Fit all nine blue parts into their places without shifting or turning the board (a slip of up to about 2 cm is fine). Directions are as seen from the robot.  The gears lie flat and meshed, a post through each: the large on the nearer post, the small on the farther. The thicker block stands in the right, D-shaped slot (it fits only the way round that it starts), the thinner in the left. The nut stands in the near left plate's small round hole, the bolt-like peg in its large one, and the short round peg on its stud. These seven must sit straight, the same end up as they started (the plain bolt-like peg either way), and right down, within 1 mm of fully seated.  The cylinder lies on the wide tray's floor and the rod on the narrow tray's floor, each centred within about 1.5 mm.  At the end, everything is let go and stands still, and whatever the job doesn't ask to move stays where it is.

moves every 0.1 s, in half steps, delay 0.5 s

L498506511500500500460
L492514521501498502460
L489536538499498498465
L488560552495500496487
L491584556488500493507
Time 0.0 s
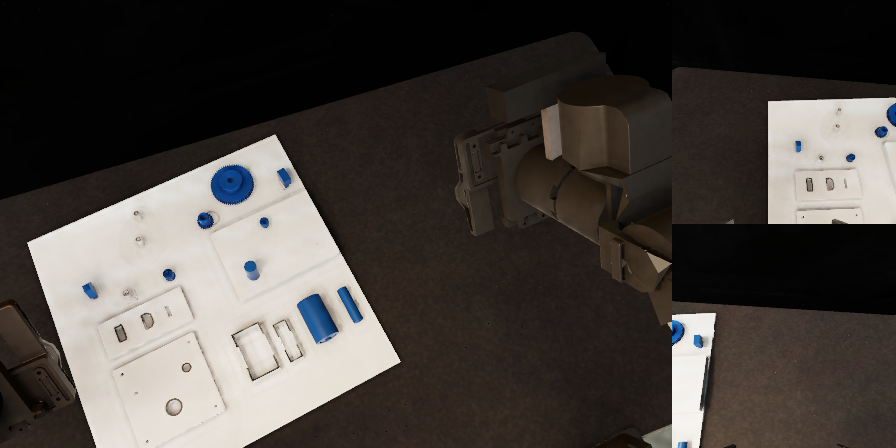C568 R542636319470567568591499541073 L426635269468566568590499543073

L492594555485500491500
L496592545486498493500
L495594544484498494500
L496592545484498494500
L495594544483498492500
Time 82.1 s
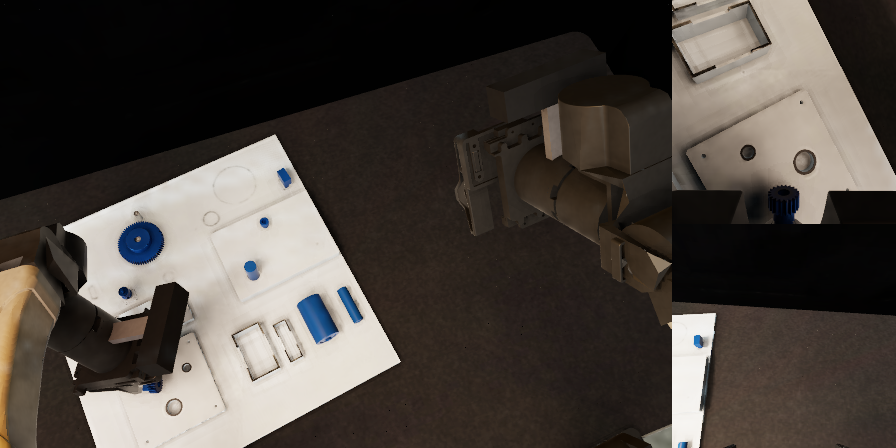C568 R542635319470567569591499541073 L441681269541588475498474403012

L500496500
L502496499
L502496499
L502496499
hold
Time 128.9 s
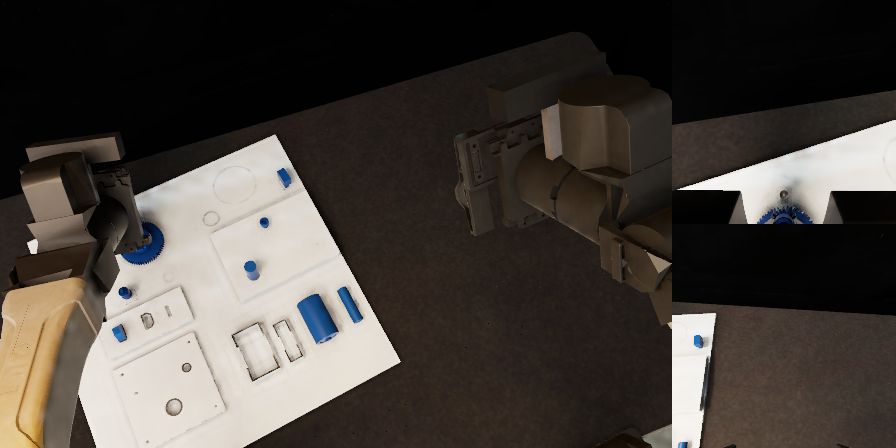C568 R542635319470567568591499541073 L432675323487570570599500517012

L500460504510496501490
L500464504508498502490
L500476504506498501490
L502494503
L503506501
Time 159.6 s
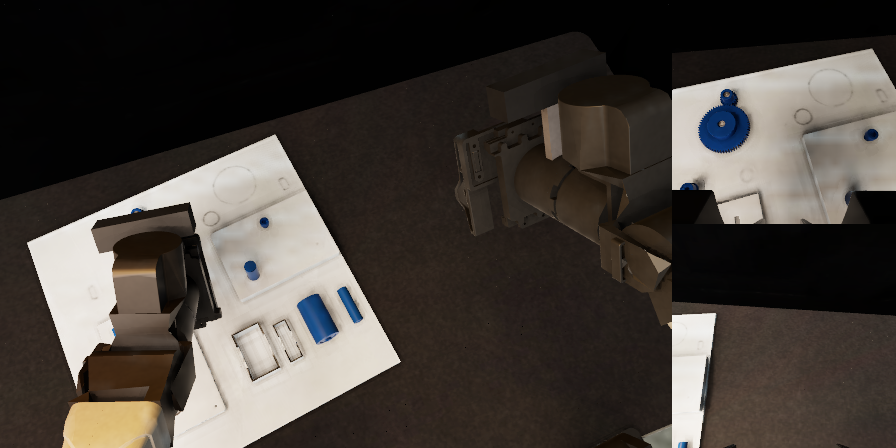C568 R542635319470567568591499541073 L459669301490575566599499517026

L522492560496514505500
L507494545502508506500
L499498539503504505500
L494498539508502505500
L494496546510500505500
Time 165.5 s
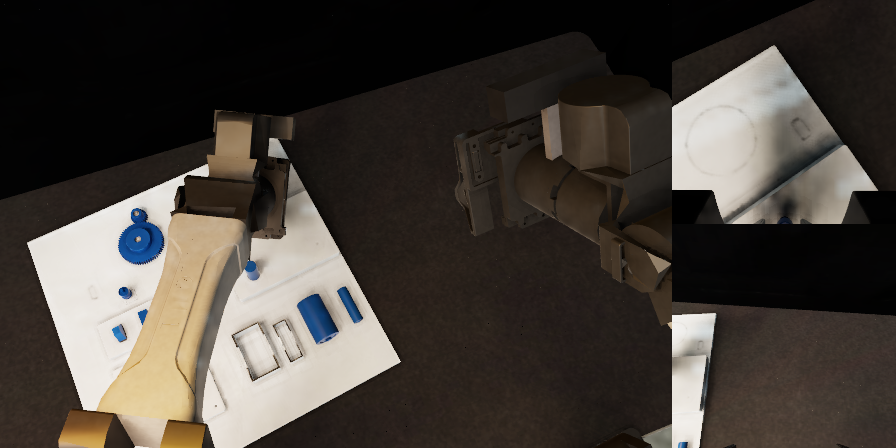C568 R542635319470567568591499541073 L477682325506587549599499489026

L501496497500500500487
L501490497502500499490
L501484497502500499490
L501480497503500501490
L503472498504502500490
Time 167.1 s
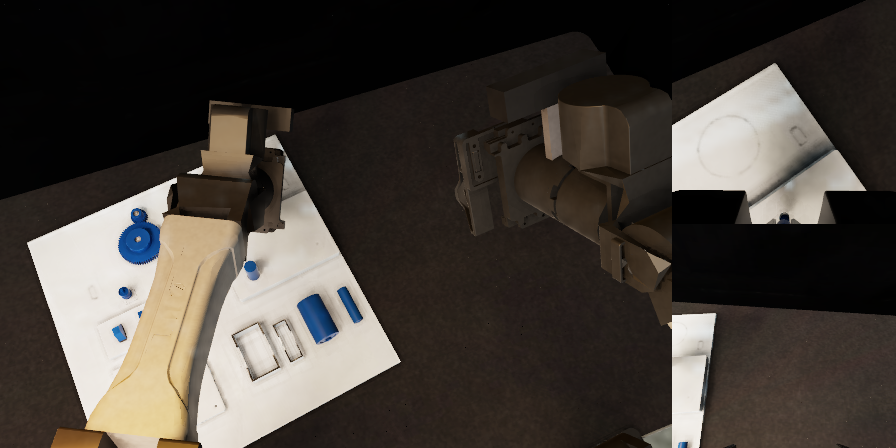C568 R542635319470567568591499541073 L477671326507583555599499489010

L470494420486492500490
L469494415483490499490
L469492411483490499490
L474490419486492500490
L470490412486490500490
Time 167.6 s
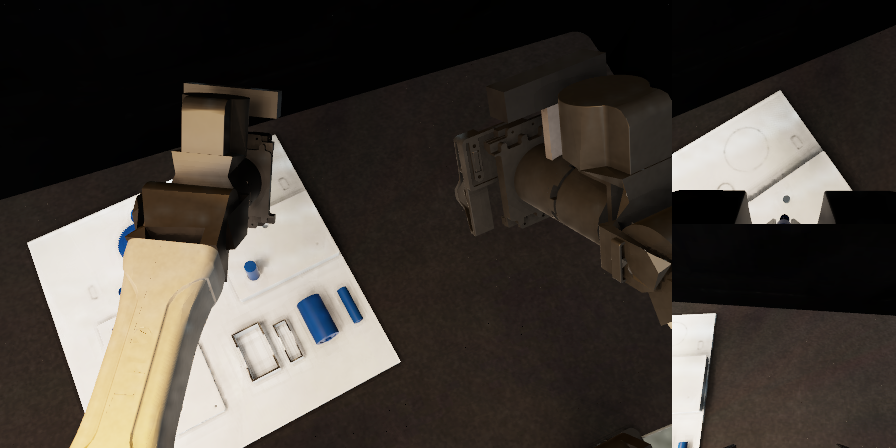C568 R542635319470567568591499541073 L475659322506579561600499491010

L468490409486490500490
L473492417486492500490
L470492412483490499490
L468494409483490499490
L475496416486492500490
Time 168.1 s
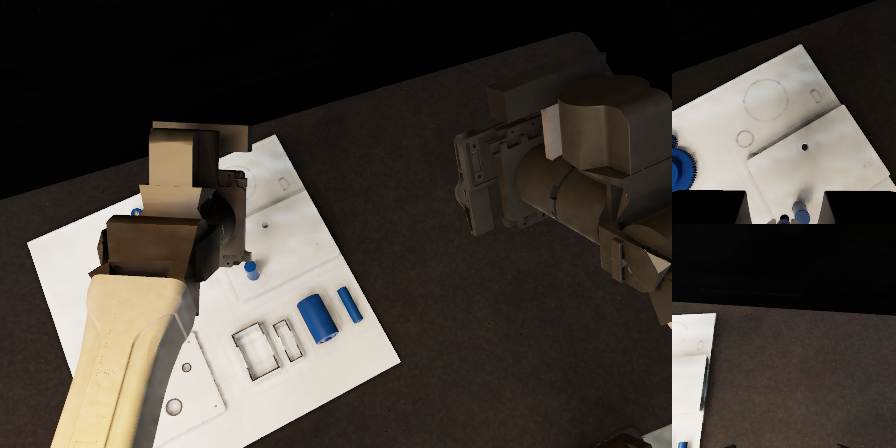C568 R542635319470567568591499541073 L468660309503585553600499496010

L472496408484490501490
L471496407484490501490
L478496421486492500490
L477498427486492500490
L478500433488494500490
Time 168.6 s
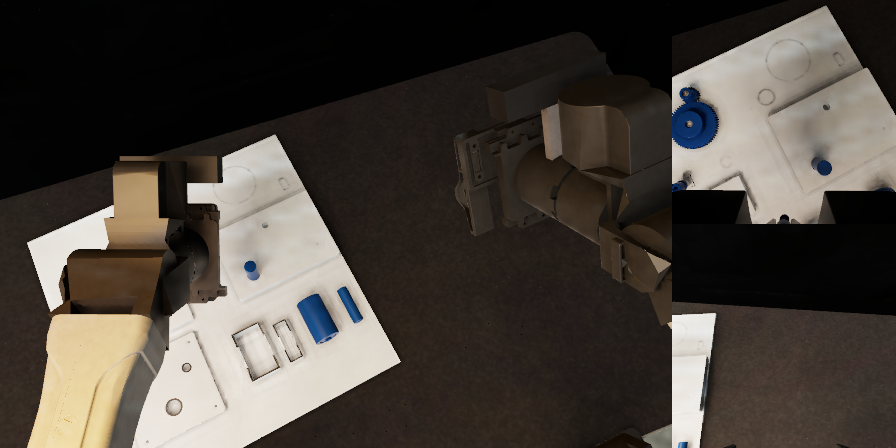C568 R542635319470567568591499541073 L461661295500589545600499502010

L481512434486494500490
L486518440483496499490
L493532455480498499490
L499544465478500500490
L499558469475500497490
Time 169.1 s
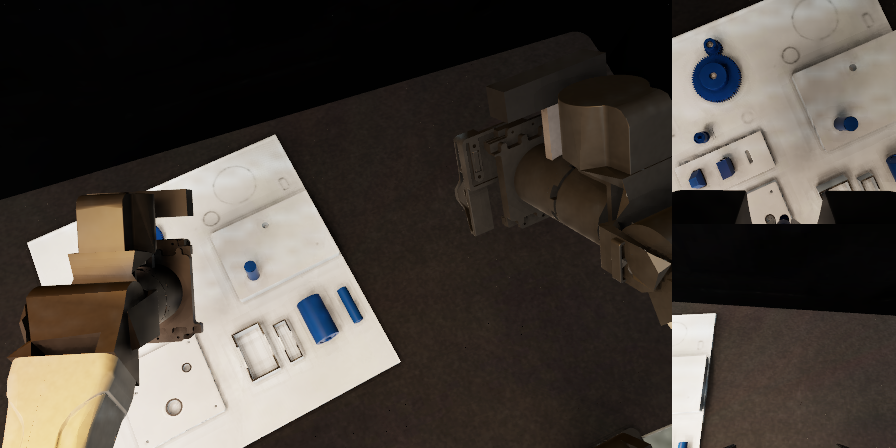C568 R542635319470567568591499541073 L457661286498592539600499507010

L499566469473500498490
L501556471476500499490
L501542471480502499490
L501532476483502499490
L499528477485502498490
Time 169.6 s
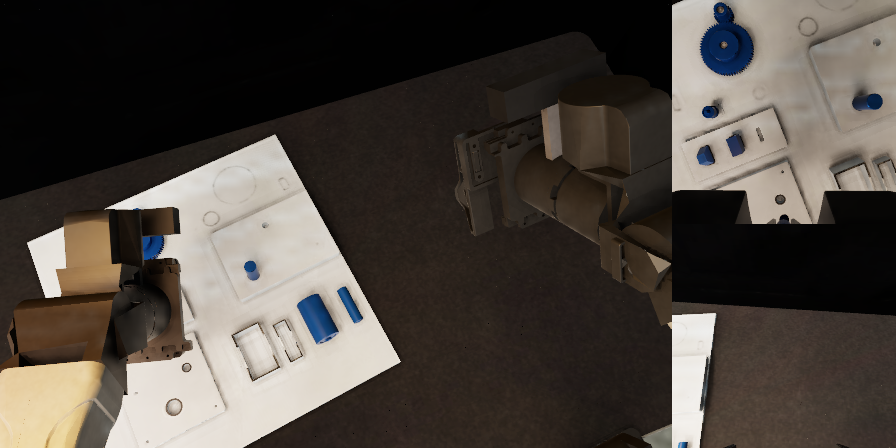C568 R542635319470567568591499541073 L454665280498595532599499510010

L499528477486500500490
L499522479487500499491
L500518481488502500491
L501520483488502500491
L501518483488502500491
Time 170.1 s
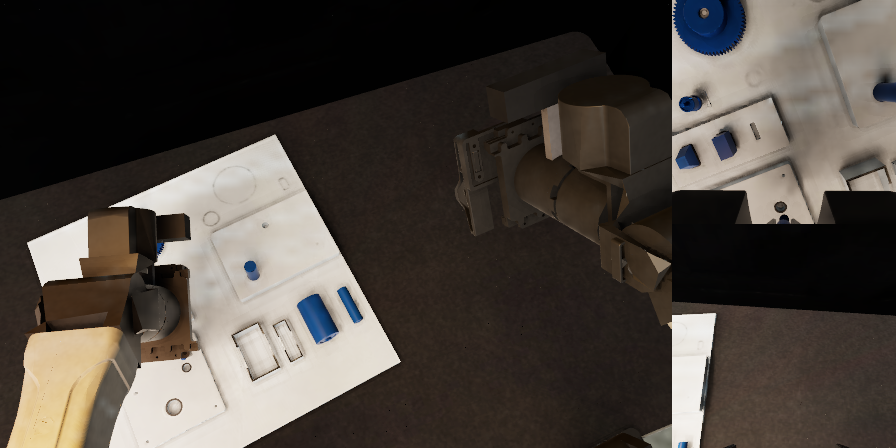C568 R542635319470567568591499541073 L454674279499598522599499511010

L501510483490502499491
L500504486493502500491
L501498487
L500498488
L500498488
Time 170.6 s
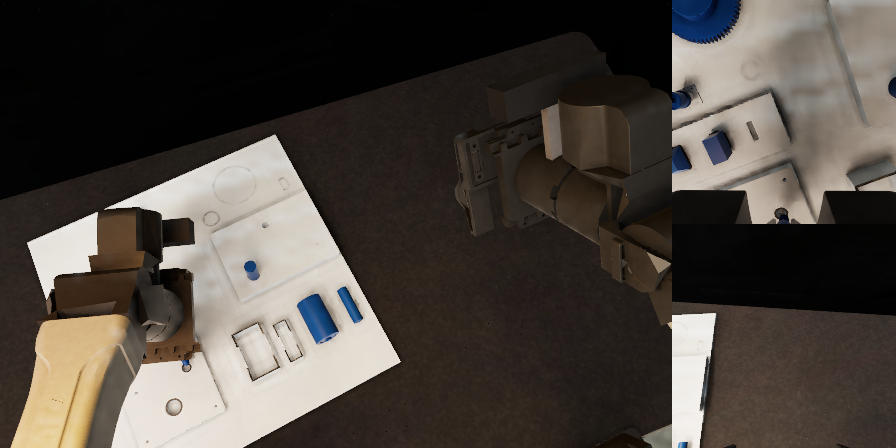C568 R542635319470567568591499541073 L454678278499599517599499511010

L501498490
L500498493
L500498496
hold
hold
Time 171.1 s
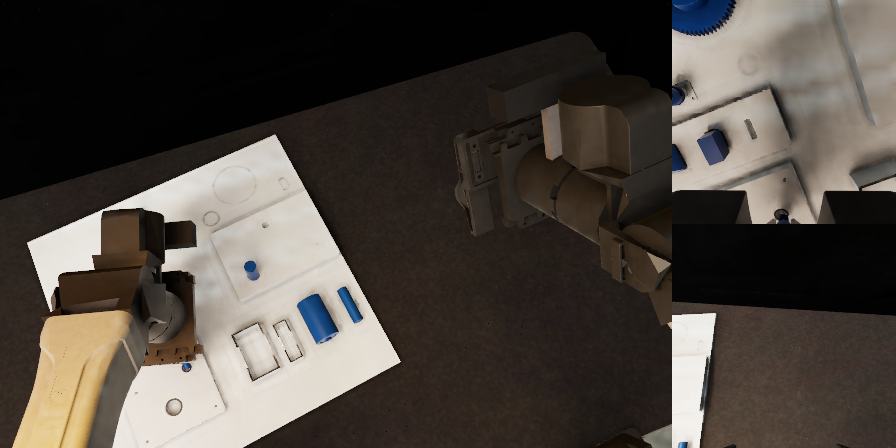C568 R542635319470567568591499541073 L454679277500599515599499510010

hold
hold
L500504500498500501491
L497508499496500500491
L497512499
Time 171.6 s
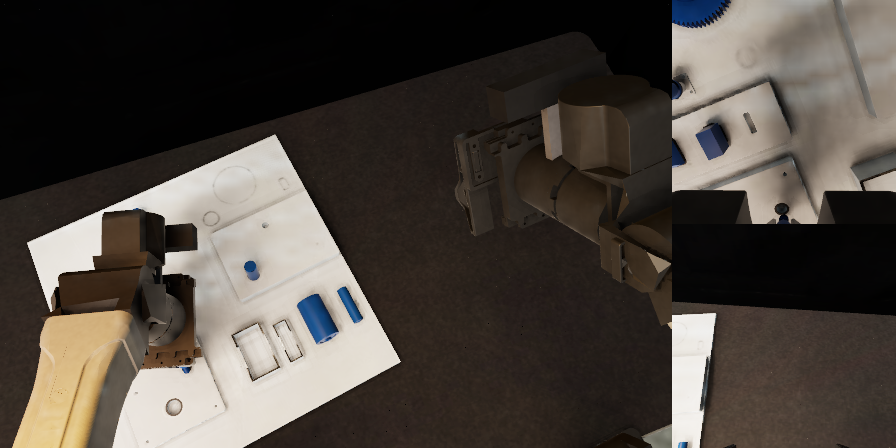C568 R542635319470567568591499541073 L454679276500599513600499510010

L497516499494500499491
L498516504
L496514505
L498508511500498500491
L497508514503498501491
L495508518
L495508522506498501491
L494508520
L495506518
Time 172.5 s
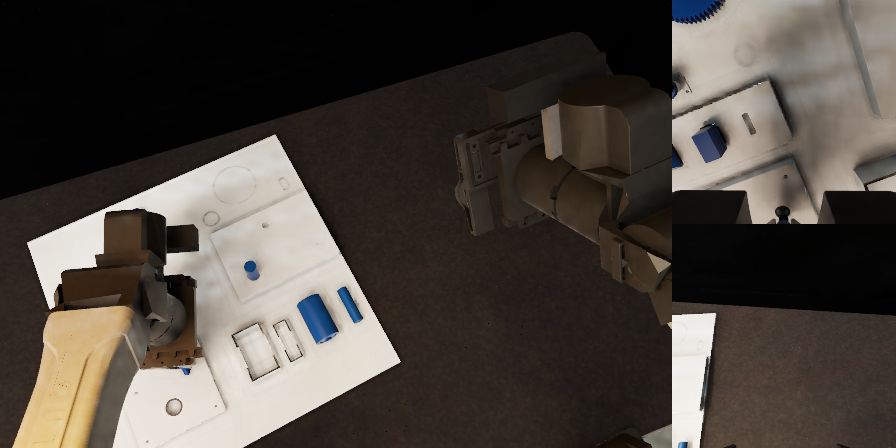C568 R542635319470567568591499541073 L454680276500599511600499510010

L495506518
L496506519
L494506535513498501491
L493504552521498503491
L494502542534498505491
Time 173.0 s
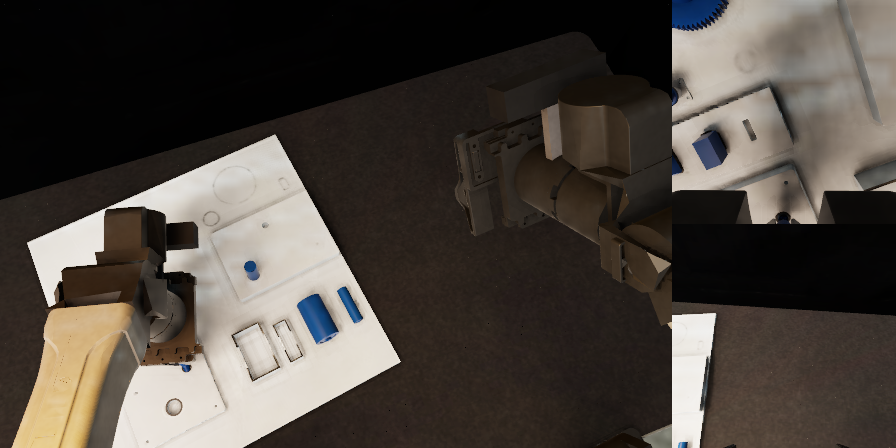C568 R542635319470567568591499541073 L454681278500599512600499510010

L497500533546498506491
L497496528559498507491
L497494525561498506491
L499496520546498506491
L500498514533498503491
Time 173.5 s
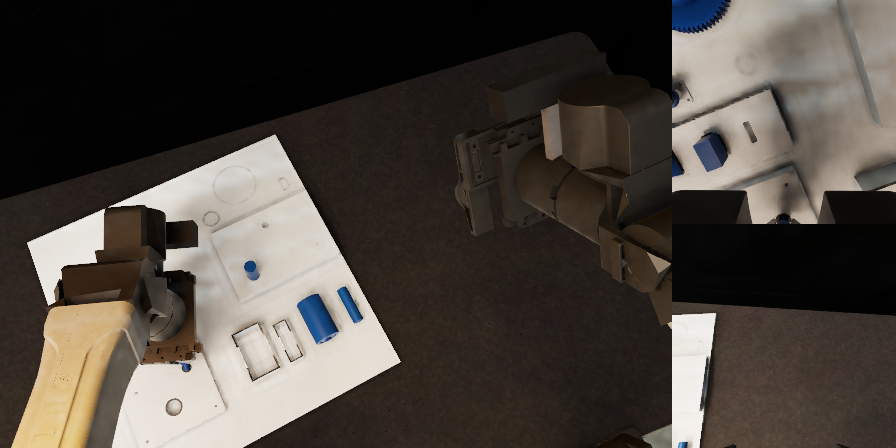C568 R542635319470567568591499541073 L454681278500599512600499510010

L499498510523498502491
L500500504518498503491
L502502499515498502491
L501502494513498501491
L501504490510498501491
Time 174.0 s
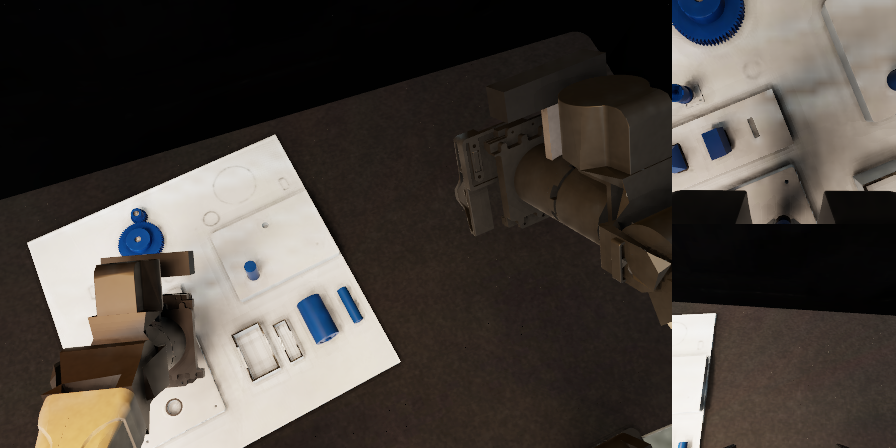C568 R542635319470567568591499541073 L454682277497592538600499509010

L502504492507498500491
L502504492
L502504492
L502504492
L502504492
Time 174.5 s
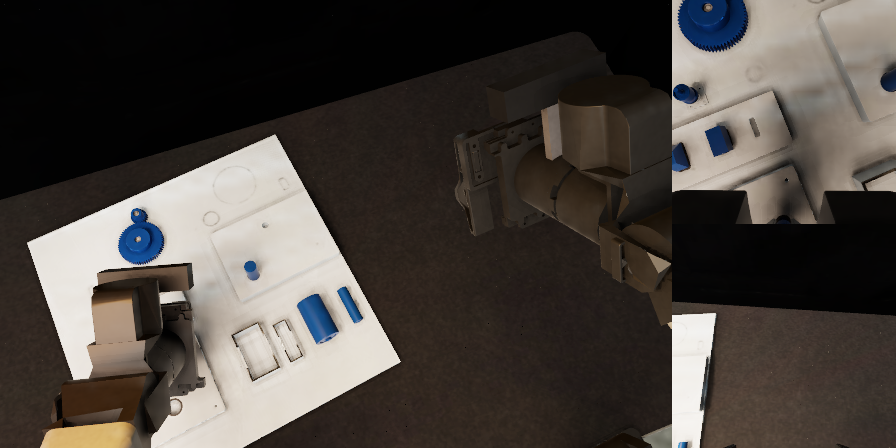C568 R542635319470567568591499541073 L454682276496589545600500509010

L500504493
L500504493
L500504493
L500504493
L500504493
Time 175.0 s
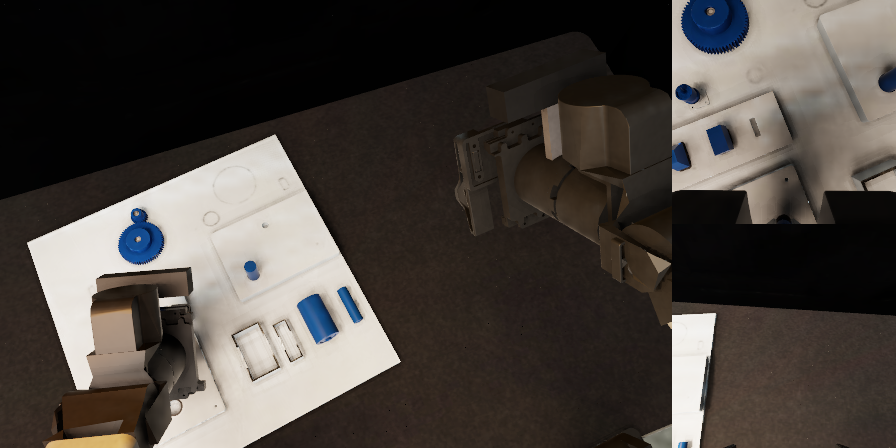C568 R542635319470567568591499541073 L454682276496588548600500509010

L500504493
L500504493
L500504493
L501504494
L501504494
L501504494
L501504494
L501504494
L501504494
L501504494
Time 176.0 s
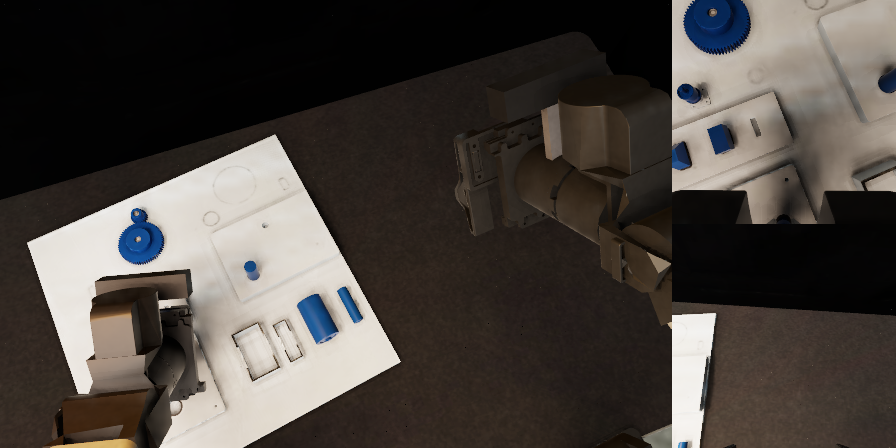C568 R542635319470567568591499541073 L454682276495587549599499510010

L501504494
L501504494
L501504494
L501502494
L501502494
L501500497
L502496499500500500491
L503494501500500500518
L503494501502500499518
L503488501503502501517
L500474519513502501500
L498454534524502501500
L498440537530502502500
L498422542538502504500
L500410545541500505500
L506420543535498503500
L511434540530496502500
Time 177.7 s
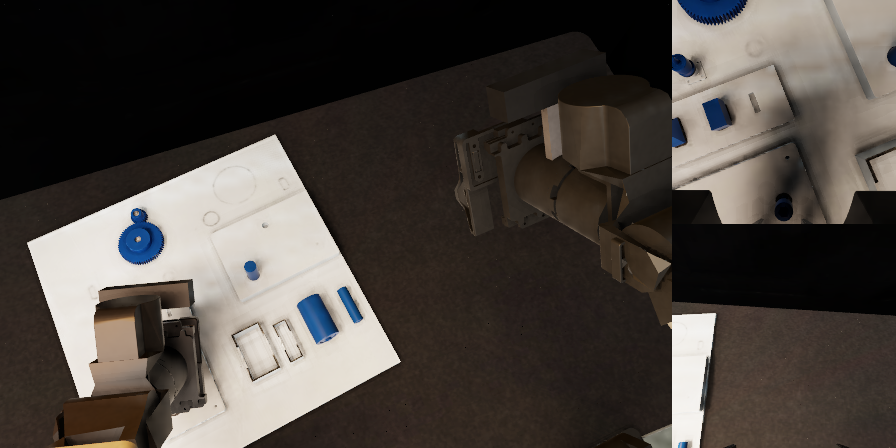C568 R542635319470567568591499541073 L455683271496590542599499510028

L524452537519488500500
L538460537511484498500
L557460542504478495522
L568460551500472493522
L581466555496468490512
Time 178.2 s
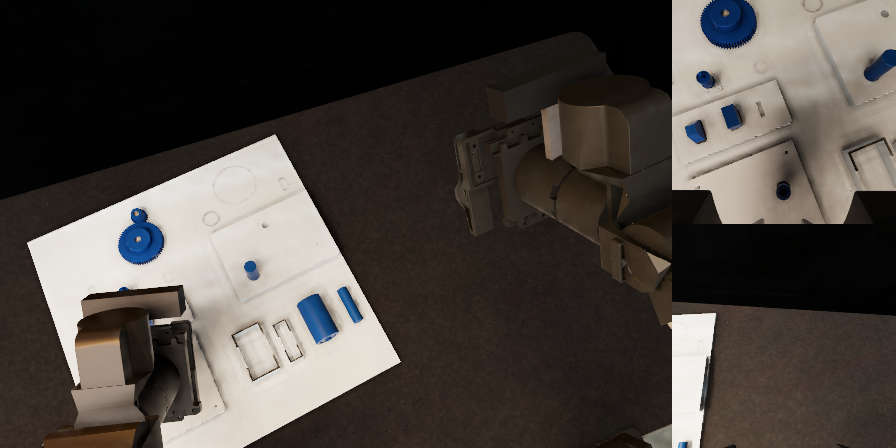C568 R542635319470567568591499541073 L455674271495586551599499512028

L586472552492466488500
L571474547496470490500
L572474549498470489500
L577474550498470489500
L578474555501474490500
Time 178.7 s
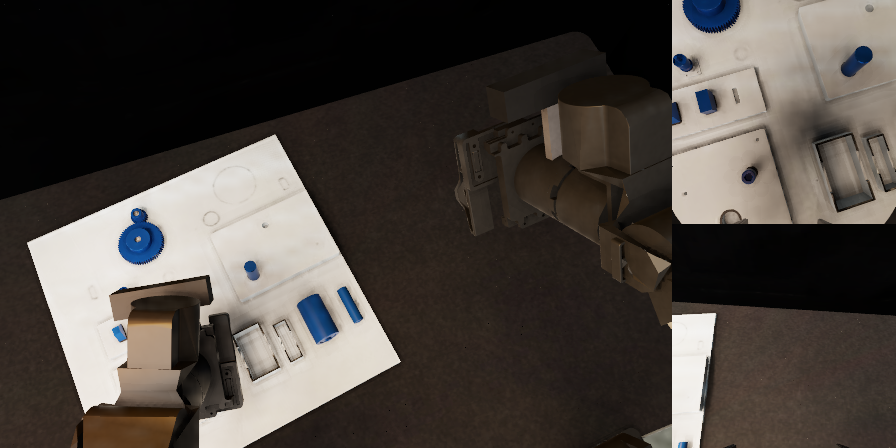C568 R542635319470567568591499541073 L467673271493591542598498521051

L581478560502478489500
L575480561505480490500
L572482563508484490500
L566488562509490492500
L559492555512494492500
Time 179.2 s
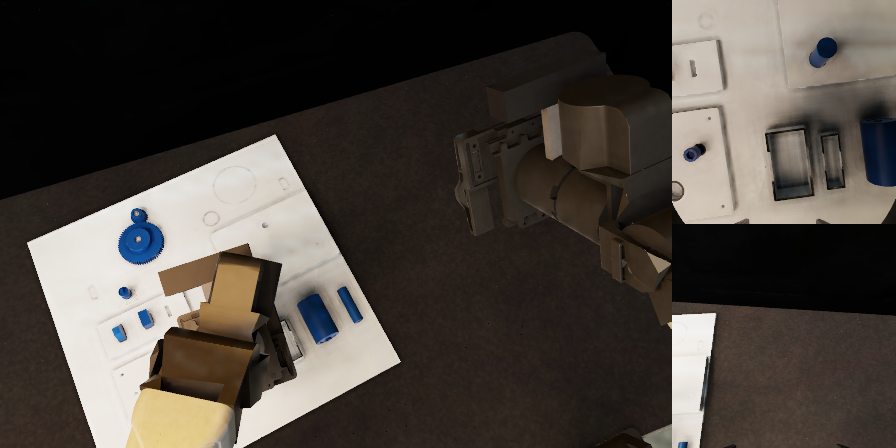C568 R542635319470567568591499541073 L481672273491596527593499536050

L552494555513498491500
L547494551515500493500
L543490556516500492500
L543492556518502491500
L542494554519504493500
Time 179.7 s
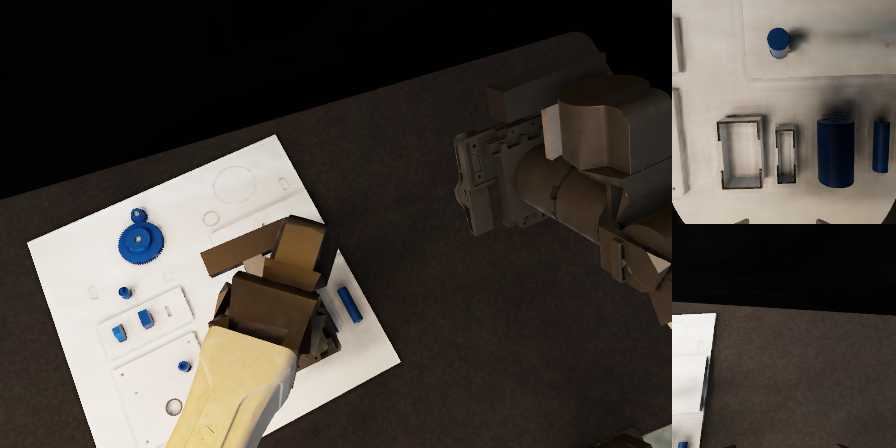C568 R542635319470567568591499541073 L491672277490598518590501544050

L542496554519504493500
L544496555519506493500
L538492556521504492500
L533490555521502492500
L530486554521502492500
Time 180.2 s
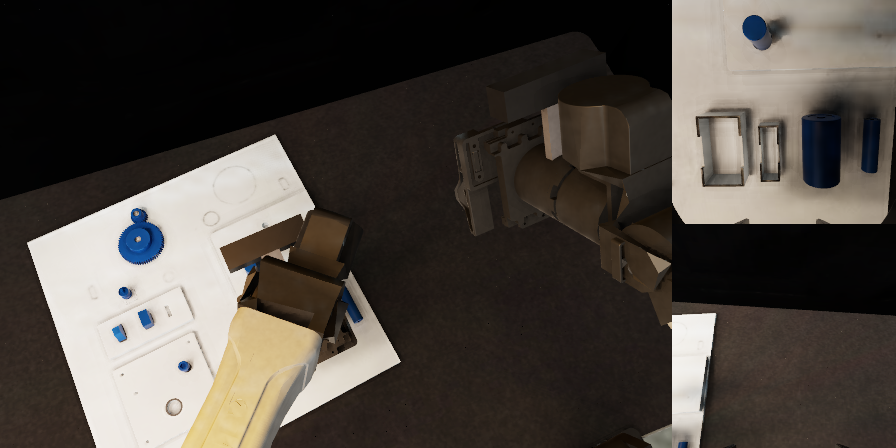C568 R542635319470567568591499541073 L494674277490598515590503544050

L530486554521502492500
L530486554521502492500
L529488553521502492500
L526490548521502492500
L521494536516500492500
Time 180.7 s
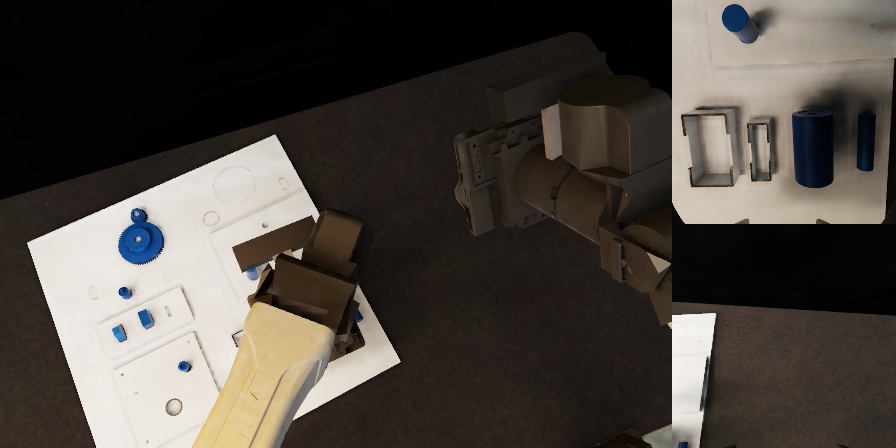C568 R542635319470567568591499541073 L496675277490598514590503542050

L513496527511500495500
L509496518507500496500
L505498508
hold
hold
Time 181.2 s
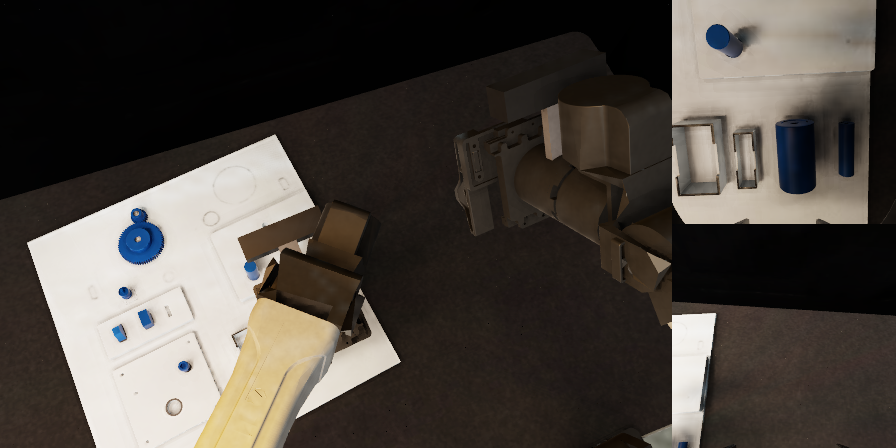C568 R542635319470567568591499541073 L498674282492598520591499542050

L498502494
L497502495
L497502495
L497502495
L497502495
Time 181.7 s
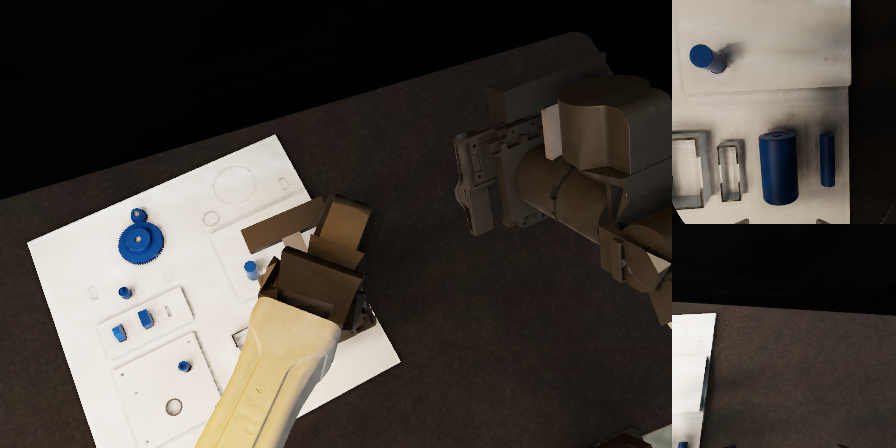C568 R542635319470567568591499541073 L500673284494597524591495542050

L497502495
L497502495
L497502495
L497502495
L497502495
L497502495
L498502497
L498502497
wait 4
L495498510502498499500
L490498518503494501500
L482500535504490500500
L477500550506488498500
L479496549506488498500
L485504540504490500500
L494512528500494500500
L498516523
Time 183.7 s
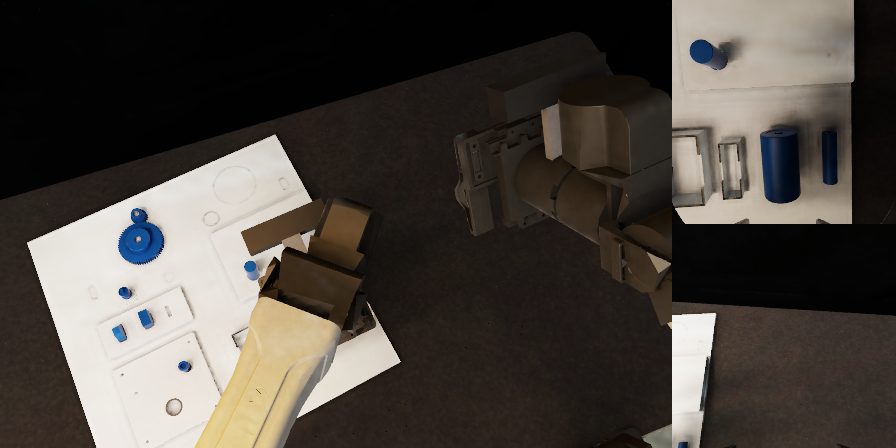C568 R542635319470567568591499541073 L499674284494597523591496542050

L497518518498496501500
L496514517
L497510518501496502500
L499506520
L499508520503496501500
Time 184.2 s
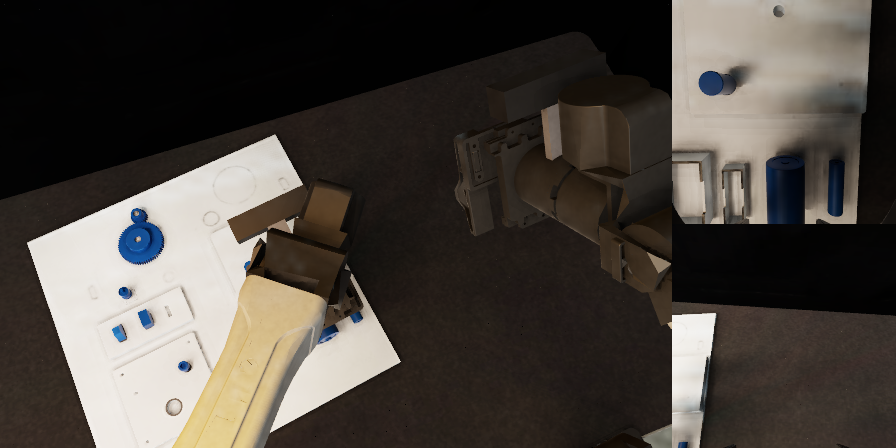C568 R542635319470567568591499541073 L496677289492597521589497546050

L497508518501496502500
L499510520
L499506520
L499502520
L499496520504496500500
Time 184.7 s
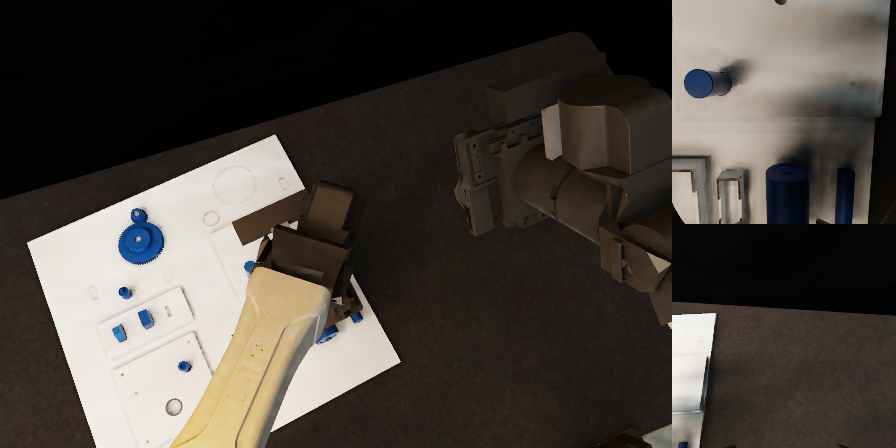C568 R542635319470567568591499541073 L496681289491598518589500546050

L499496520504496500500
L499494520504496500500
L497494518504496500500
L498494515504496500500
L498496508
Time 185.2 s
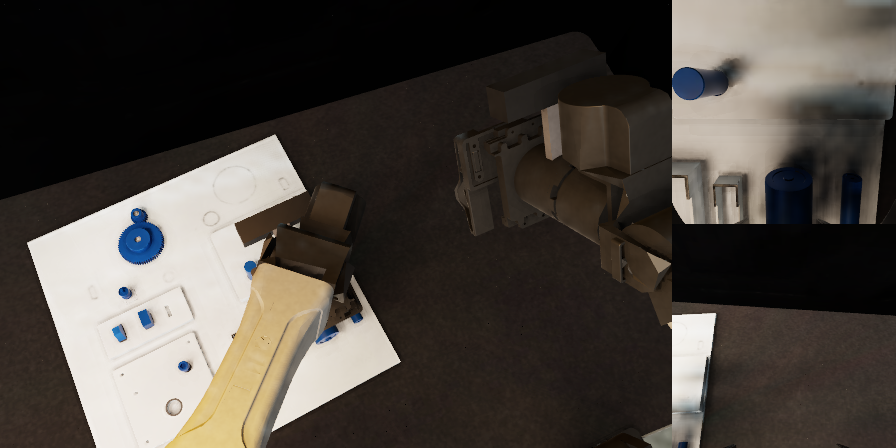C568 R542635319470567568591499541073 L496683288491598516589501546050

L499500506
hold
hold
hold
hold
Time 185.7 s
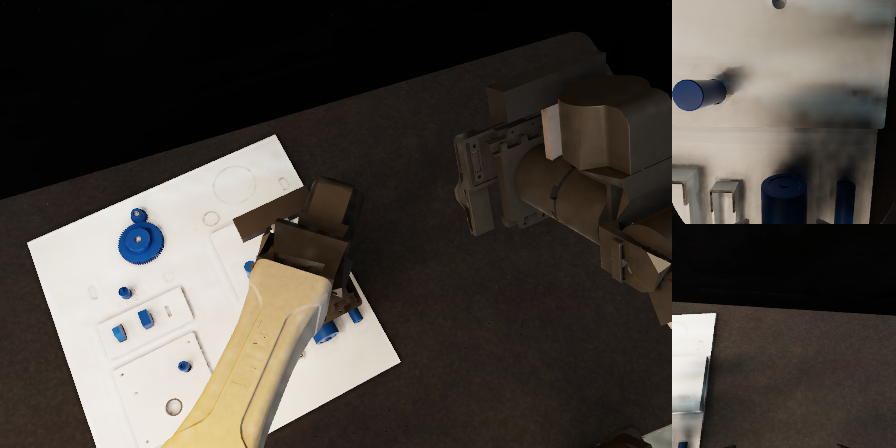C568 R542635319470567568591499541073 L496682291491598517588500548050

hold
L500498500500500500460
L502498499499500498460
L502486499502500499464
L502474496505502497470
L502452492508502495470
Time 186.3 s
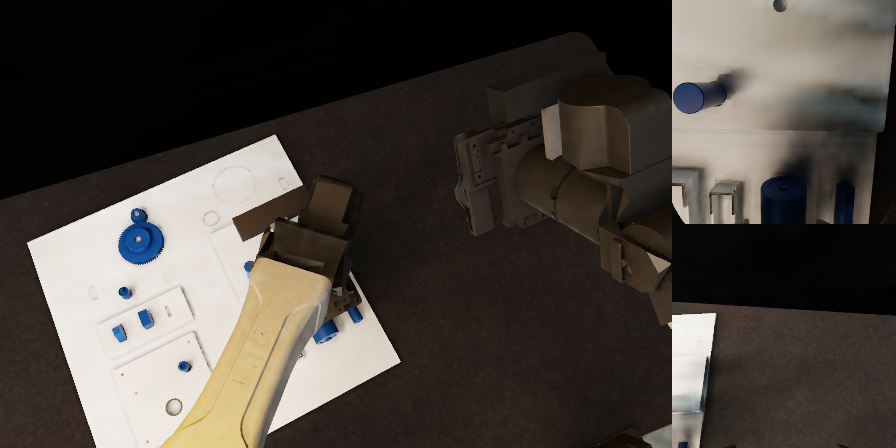C568 R542635319470567568591499541073 L496682291491598517588500548050

L501428487512504492470
L486418474510506489490
L471418462504508488490
L447440446494508490490
L432462439485508491490
